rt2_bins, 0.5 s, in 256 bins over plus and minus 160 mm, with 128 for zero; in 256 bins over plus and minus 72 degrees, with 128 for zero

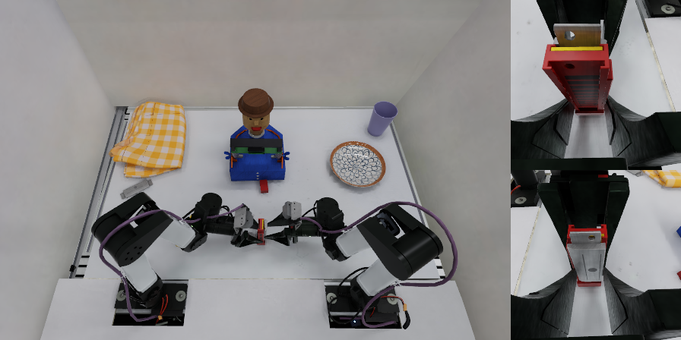R 179 -36 74, 4 99 -13, 100 -4 1, 34. L 178 -11 46, -4 -97 -26, -100 4 0, 40. Camera -139 -17 935, 53 2 -85, 1 -100 -2

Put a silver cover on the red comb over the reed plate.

0 127 128 124 128 128 129 255 130 129 128 128 128 129 176
